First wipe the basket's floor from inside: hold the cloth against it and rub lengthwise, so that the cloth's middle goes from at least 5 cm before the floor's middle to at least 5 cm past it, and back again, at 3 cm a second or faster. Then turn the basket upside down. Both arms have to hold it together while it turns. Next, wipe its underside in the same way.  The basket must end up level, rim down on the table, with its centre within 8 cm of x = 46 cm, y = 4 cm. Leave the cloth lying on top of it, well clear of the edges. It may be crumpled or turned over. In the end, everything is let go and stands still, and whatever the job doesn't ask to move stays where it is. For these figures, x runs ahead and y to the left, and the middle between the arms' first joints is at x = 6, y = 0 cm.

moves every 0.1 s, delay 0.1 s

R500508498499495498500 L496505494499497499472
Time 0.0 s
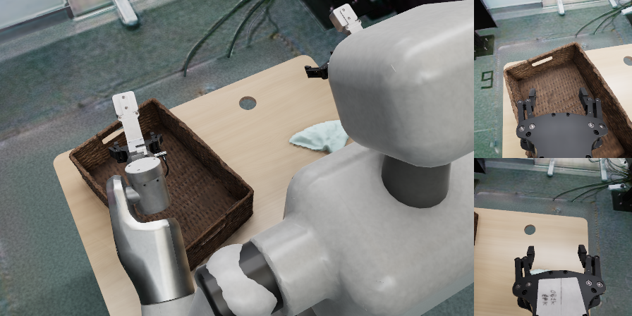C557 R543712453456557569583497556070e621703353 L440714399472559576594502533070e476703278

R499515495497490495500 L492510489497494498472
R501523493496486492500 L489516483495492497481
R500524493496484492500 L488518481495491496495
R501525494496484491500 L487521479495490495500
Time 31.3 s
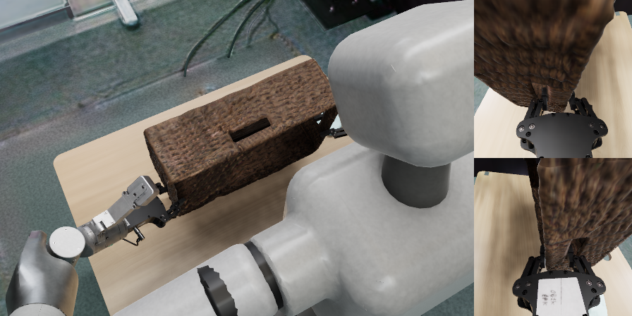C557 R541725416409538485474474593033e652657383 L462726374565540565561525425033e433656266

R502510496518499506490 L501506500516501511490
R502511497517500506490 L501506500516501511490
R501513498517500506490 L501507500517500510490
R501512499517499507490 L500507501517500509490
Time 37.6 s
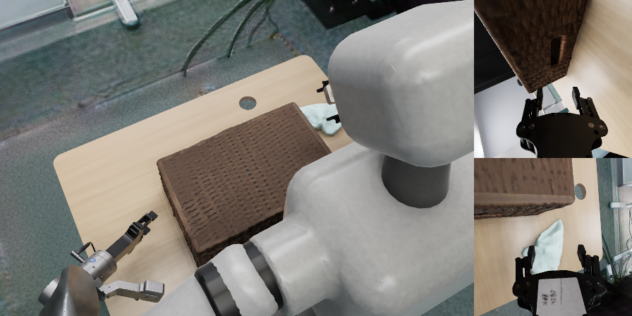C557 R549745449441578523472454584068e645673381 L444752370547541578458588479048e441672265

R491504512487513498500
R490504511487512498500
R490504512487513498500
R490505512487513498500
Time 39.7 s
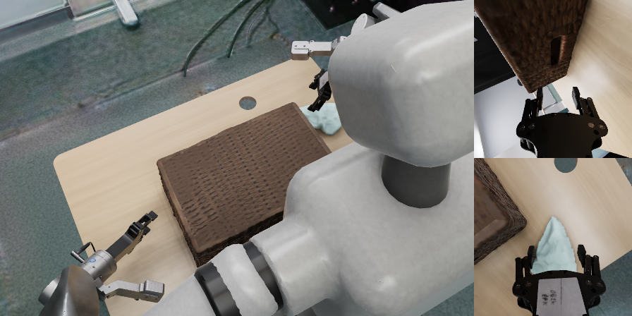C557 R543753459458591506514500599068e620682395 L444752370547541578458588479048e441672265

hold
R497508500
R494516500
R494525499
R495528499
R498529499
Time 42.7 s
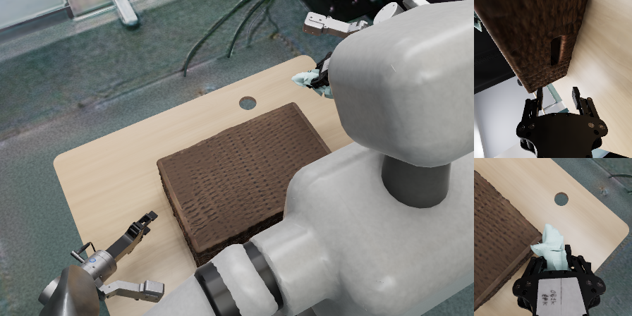C557 R538724451443579520533500594027e631685383 L445752370547541578458588479048e441672265

R497490494
R498498498
R498497499
R498497499
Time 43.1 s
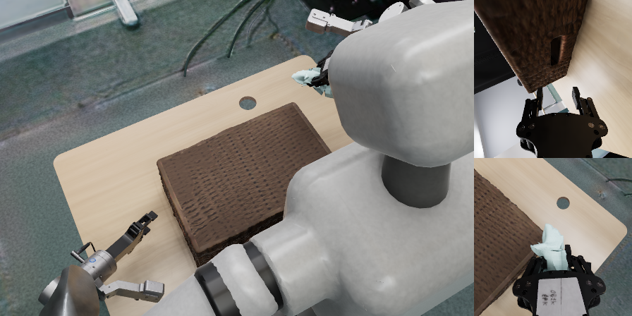C557 R538721449441578522534500594027e632686381 L445752370547541578458588479048e441672265

R498497499
R499498499
R499499500
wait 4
R494500490499501499490
R487500479499502499490
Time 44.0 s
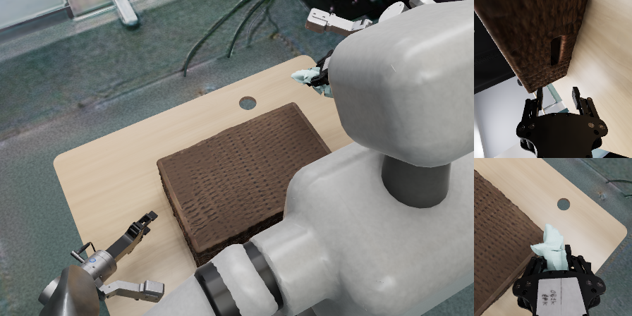C557 R537720448441578522535500594027e632687381 L445752370547541578458588479048e441672265

R480500469500502499490
R480502466
R480502467499501499490
R482503468499502498490e517473521
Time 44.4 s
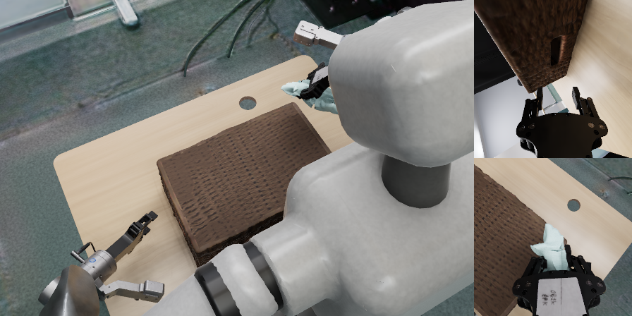C557 R530720437442578523538501593027e630689379 L445752370547541578458588479048e441672265

R484502468500503496490e510477522
R483503464500502496490e500487516
R481504463500501497490
R479504466500501498490
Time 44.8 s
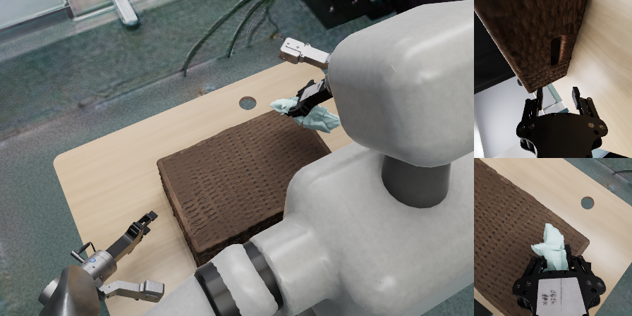C557 R524721426446580525542500591027e632684384 L445752370547541578458588479048e441672265

R479503468499501499490e482510503
R479511472499500499490e484508503
R479518478
R481521480499501500490
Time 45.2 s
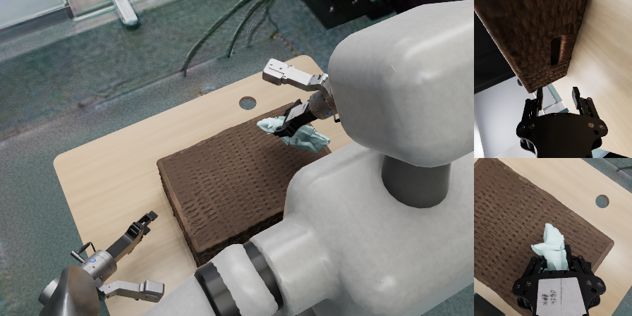C557 R516724414448581526543499590027e626688385 L445752370547541578458588479048e441672265

R486527490
R489534498e498491513
R496528502e501486518
R493515501
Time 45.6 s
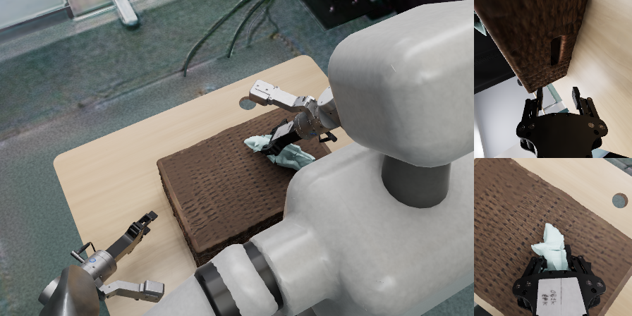C557 R509735411447581525545501589027e621690385 L445752370547541578458588479048e441672265

R483510494
R475507488
R473506483e472506506
R472506480e472504507
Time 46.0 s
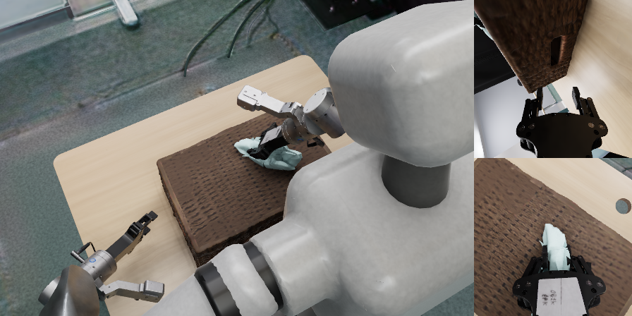C557 R502737410448581527545499589026e615691387 L445752370547541578458588479048e441672265

R473506481
R472506480
R473506480
R473506479e470502502
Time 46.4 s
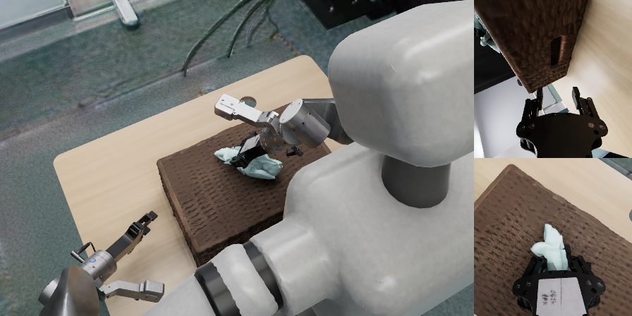C557 R491737404448581528545499589026e604693388 L445752370547541578458588479048e441672265

R473506479e470499504
R473506481
R473506481
R476506483
